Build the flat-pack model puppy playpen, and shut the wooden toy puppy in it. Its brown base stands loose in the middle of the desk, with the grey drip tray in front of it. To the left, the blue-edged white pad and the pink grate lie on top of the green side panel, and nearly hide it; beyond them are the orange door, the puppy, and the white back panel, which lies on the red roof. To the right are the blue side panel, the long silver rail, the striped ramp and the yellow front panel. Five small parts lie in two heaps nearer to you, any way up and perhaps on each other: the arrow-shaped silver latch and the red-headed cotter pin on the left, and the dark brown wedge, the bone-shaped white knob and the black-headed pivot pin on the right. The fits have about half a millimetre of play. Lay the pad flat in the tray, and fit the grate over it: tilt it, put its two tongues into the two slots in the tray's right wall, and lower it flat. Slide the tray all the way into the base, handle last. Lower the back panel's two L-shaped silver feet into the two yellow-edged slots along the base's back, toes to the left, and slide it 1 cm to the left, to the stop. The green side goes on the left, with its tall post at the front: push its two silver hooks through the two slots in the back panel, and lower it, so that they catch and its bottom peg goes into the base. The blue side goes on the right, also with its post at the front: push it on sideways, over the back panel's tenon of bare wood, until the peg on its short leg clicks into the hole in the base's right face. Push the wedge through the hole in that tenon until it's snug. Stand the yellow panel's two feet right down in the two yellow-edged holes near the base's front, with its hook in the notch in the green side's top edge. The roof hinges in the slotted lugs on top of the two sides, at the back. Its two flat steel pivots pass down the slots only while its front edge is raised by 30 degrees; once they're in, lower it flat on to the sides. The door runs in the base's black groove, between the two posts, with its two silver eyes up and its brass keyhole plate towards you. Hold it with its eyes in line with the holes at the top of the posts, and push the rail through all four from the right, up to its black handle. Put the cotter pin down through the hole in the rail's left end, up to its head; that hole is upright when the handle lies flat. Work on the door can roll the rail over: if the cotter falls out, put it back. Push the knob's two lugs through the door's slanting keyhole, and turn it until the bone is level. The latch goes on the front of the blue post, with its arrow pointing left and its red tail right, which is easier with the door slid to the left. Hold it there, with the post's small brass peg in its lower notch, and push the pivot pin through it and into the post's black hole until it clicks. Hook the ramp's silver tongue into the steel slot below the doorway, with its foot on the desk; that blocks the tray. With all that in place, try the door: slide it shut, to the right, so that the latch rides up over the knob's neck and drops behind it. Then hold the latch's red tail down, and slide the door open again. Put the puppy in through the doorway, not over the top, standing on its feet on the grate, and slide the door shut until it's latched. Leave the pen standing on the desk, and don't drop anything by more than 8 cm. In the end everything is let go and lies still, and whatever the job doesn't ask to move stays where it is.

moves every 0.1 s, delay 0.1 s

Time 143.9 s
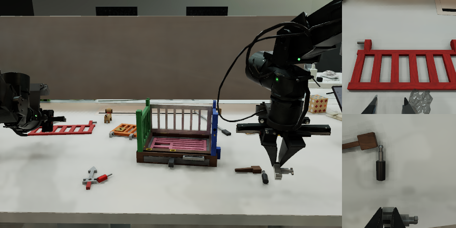C519 R554572383505599515599497485012 L406578445494551586600502506025

R493499487491461488490
R493499488490461489490
R492500489490462489490
R492500490489462490490
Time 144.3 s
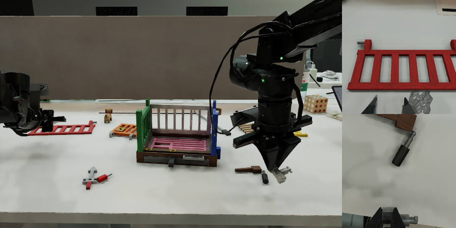C519 R549572379514599509591483539012 L406578445494551586600502506025

R491501491489462490490
R491501491488462491490
R490502492487462491490
R490503493487462491490
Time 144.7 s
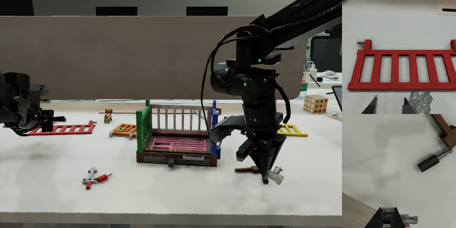C519 R544573377521598505566482573012 L406578445494551586600502506025

R490504495486462491490
R490505496486462492490
R491507499485463492490
R491508501485464492490
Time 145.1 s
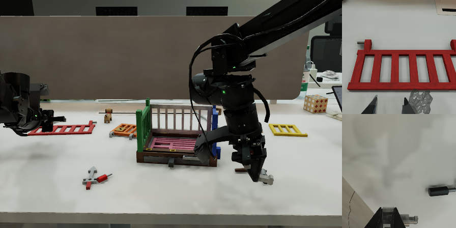C519 R537576376530595501518493598012 L406578445494551586600502506025

R493509505486468493490
R494509506487473494490
R498509506491481496490
R500509503494488497490
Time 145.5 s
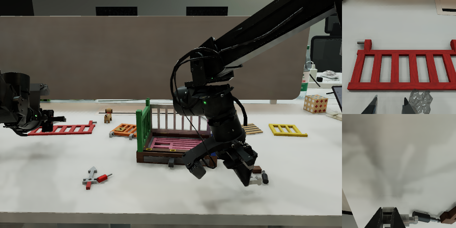C519 R532581378537593499482508598012 L406578445494551586600502506025

R501508501497494498490
R501509500498497499490
R502505499
R502502498
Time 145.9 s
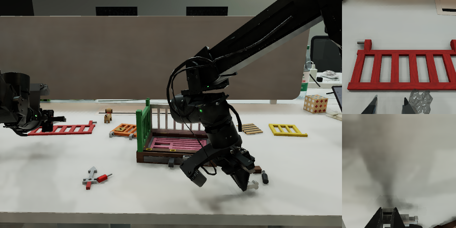C519 R532584379539592499475511596012 L406578445494551586600502506025

R502500498
R502500497
R502499497
R502499497
R502499497
R501499498
hold
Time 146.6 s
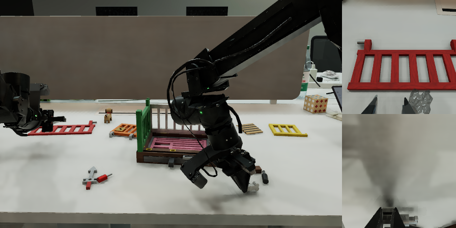C519 R532585379539592499475512596012 L406578445494551586600502506025

hold
hold
hold
R500500500500500500514
R500500500500500501510
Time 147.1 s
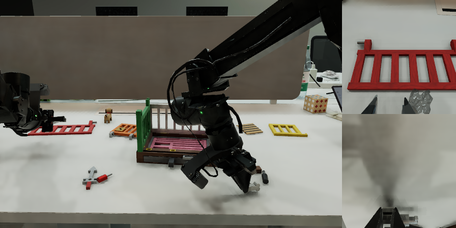C519 R532585379539592498475513596012 L406578445494551586600502506025

R498487500501501501507
R497474500
R501468503506510505500
R506471505511520509500
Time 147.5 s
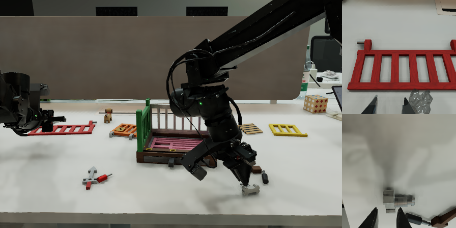C519 R531579379538592500475510596021 L406578445494551586600502506025

R508478508514528513500
R508485509516531515500
R505490509516533516500
R503492510516533518500
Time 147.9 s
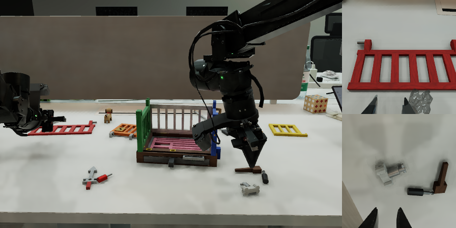C519 R536570382525597505507493599021 L406578445494551586600502506025

R502494511516534519505
R502495511515533519505
R502496512515533520500
R502497512515533521500
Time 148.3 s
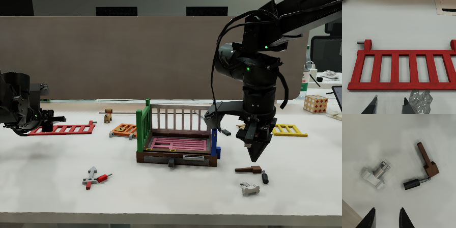C519 R540567384508598516548482586025 L406578445494551586600502506025

R503498514514533522500
R503500515514532523500
R504504517514531524505
R506506519514531525505
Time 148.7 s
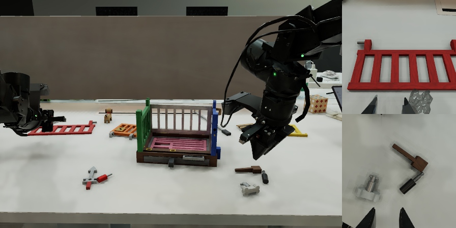C519 R544568386493595530581488557026 L406578445494551586600502506025

R502502516510520518500
R498496512506509509500
R495495508504503504500
R497497506503501502500
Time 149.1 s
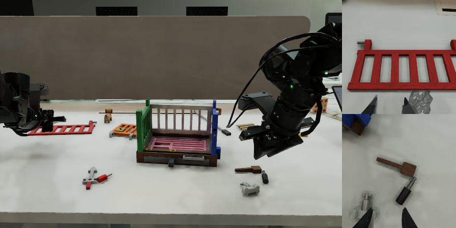C519 R547570389485590540593499537030 L406578445494551586600502506025

R498497506503501502500
R498497505
R499498503
R499499502
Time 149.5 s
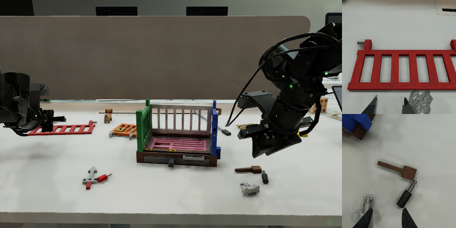C519 R546569390484589542593499537030 L406578445494551586600502506025

hold
hold
hold
hold
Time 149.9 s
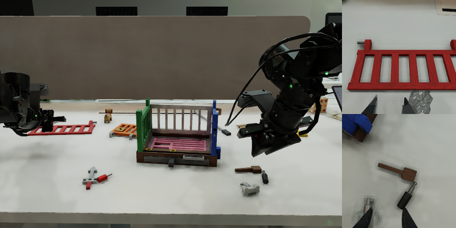C519 R546569390484589543593499536030 L406578445494551586600502506025

R503501506497487494500
R506502511494473488500
R507503511493464486500
R505504507492460486500
R504503505492459489500
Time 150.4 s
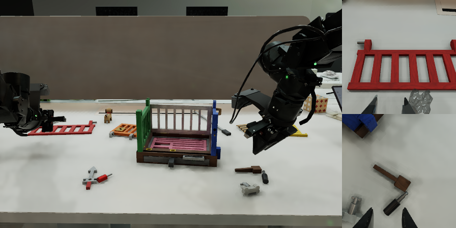C519 R547569395483592535581493558030 L406578445494551586600502506025

R504503504492458491500
R505503503492458494500
R505503503492458496500
R505503505493457499500
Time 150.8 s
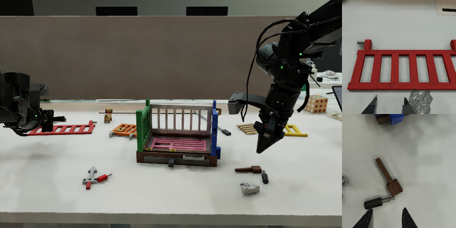C519 R547570400481597515538493592030 L406578445494551586600502506025

R505503507493457502500
R503502502495472502500
R501501495497486501500
R498499493498495501500
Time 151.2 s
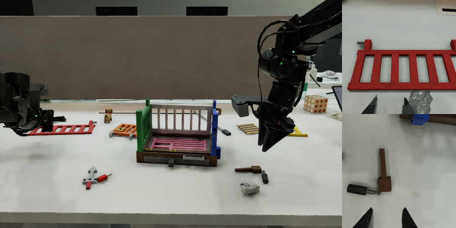C519 R548571404477597501498498600030 L406578445494551586600502506025

R498499495498498501500
R498499495
R498499496
R499499497
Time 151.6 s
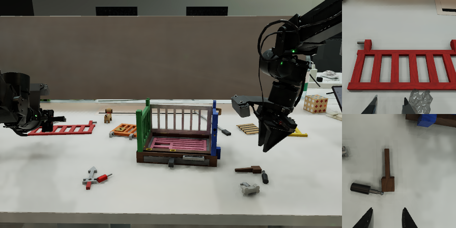C519 R548571403477597500496499600030 L406578445494551586600502506025

hold
hold
hold
hold
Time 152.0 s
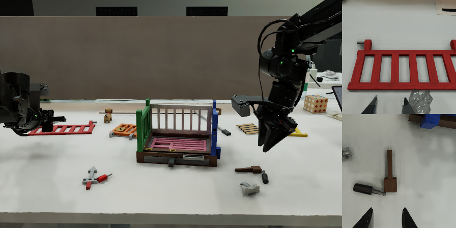C519 R548571402476597499495500600030 L406578445494551586600502506025

hold
R497511500
R495520500
R494520500
R496517502501500501500
R497515502
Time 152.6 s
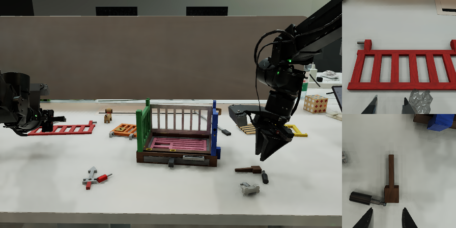C519 R546577401476597498494501600030 L406578445494551586600502506025

R497514501
R497509501
R497507501
R498508501
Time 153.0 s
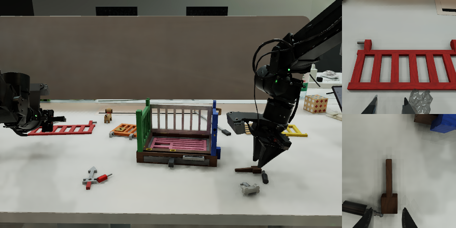C519 R545581402475597499494500600030 L406578445494551586600502506025

R498510501
R498509500
R498508500
R498507501
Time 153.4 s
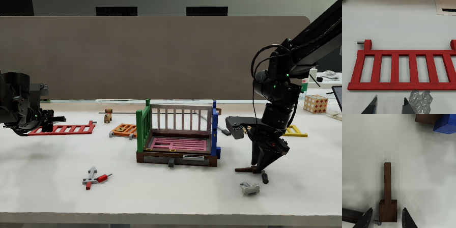C519 R545584402475597499494500600030 L406578445494551586600502506025

R499505501
R499503500
hold
hold
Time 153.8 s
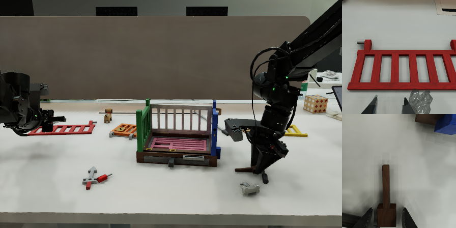C519 R545585402475597499494500600030 L406578445494551586600502506025

R500501500500500500470
R500501500500500500470
R500501500500500500483
R500501500500500500484
